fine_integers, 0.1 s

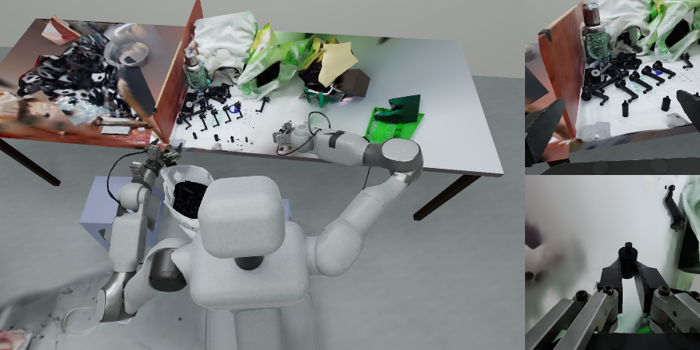R 651 -162 66, 71 12 -69, 67 18 72, 16. L 543 322 176, 93 -27 -24, -27 -96 0, 100. Camera -166 -37 1136, 48 -1 -88, -5 -100 -2
65073,-16177,6555,15387,19512,7914,1577,54325,32204,17580,23284,-3225,18158,10040

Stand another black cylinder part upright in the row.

64211,-13582,6231,18210,17075,9970,0,54325,32204,17580,23284,-3225,18158,10040
